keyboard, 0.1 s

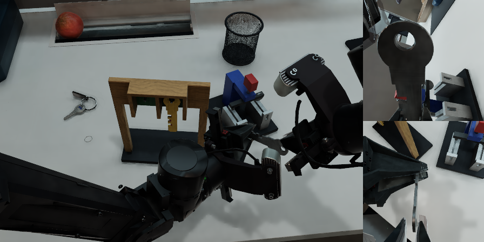R 159 419 281, -42 81 40, 76 8 65, 15. L 111 472 332, 67 15 73, 17 92 -35, 16. Camera 611, 0 80 60, 100 0 0

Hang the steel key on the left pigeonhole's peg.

R> d14 r6 s2 L> a7 f2 s2 k1 q2 l2 x16
